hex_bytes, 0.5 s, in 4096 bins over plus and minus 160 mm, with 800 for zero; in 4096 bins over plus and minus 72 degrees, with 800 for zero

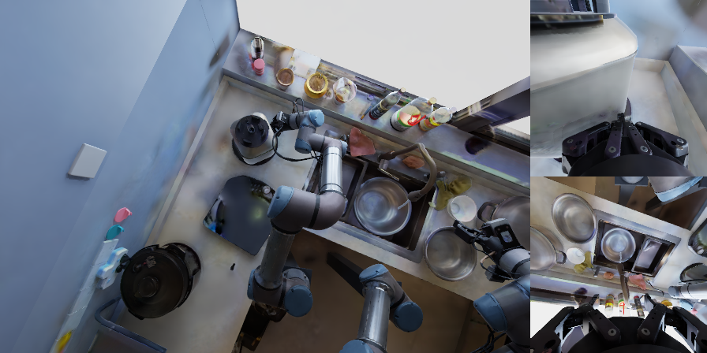R 661 844 -56, 4 88 48, -99 -2 13, 87. L 13 1290 424, -68 72 13, 18 0 98, 0. Camera 1358, -1 99 12, 100 1 0

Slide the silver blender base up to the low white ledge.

8008008008008008000029BC7F57D9870802788FF6
